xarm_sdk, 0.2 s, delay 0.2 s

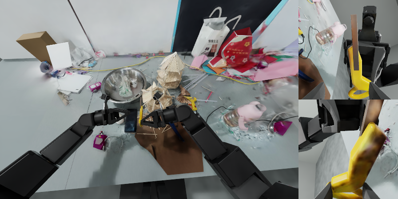R 337 53 247, -15 95 -28, 48 -17 -86, 30. L 377 131 241, 16 -99 4, -43 -3 90, 45. Base. Camera 217 25 650, 49 1 -87, 0 -100 -1
right.set_servo_cartesian([336.8, 53.0, 246.9, -107.8, -25.4, 16.8])
right.set_gripper_position(254)
left.set_servo_cartesian([376.6, 131.4, 241.3, 87.3, -25.5, 10.1])
left.set_gripper_position(378)
base.move(0.0, 0.0, 0.0)

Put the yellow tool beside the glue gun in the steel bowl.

right.set_servo_cartesian([338.1, 56.2, 246.5, -107.9, -25.4, 17.4])
right.set_gripper_position(194)
left.set_servo_cartesian([375.5, 102.9, 243.3, 86.2, -24.3, 11.2])
left.set_gripper_position(387)
